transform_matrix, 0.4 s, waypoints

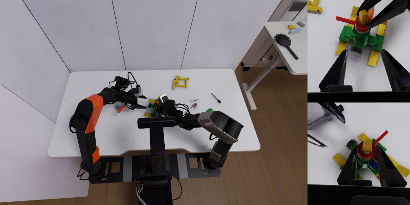R 309 -34 100, 78 41 -48, 46 -89 -2, 32. L 314 41 101, 1 -82 -57, -100 -1 0, 58. Camera -144 24 921, 49 -3 -87, -5 -100 1
right matrix: 0.435 0.458 0.775 0.309 0.204 -0.889 0.411 -0.034 0.877 -0.020 -0.480 0.100; gripper: 0.032
left matrix: 0.009 -1.000 0.011 0.314 -0.572 -0.014 -0.820 0.041 0.820 0.001 -0.572 0.101; gripper: 0.058

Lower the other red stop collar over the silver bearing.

right matrix: 0.436 0.458 0.774 0.309 0.206 -0.889 0.410 -0.034 0.876 -0.019 -0.482 0.098; gripper: 0.029
left matrix: 0.010 -1.000 0.012 0.314 -0.572 -0.016 -0.820 0.041 0.820 0.001 -0.572 0.101; gripper: 0.060
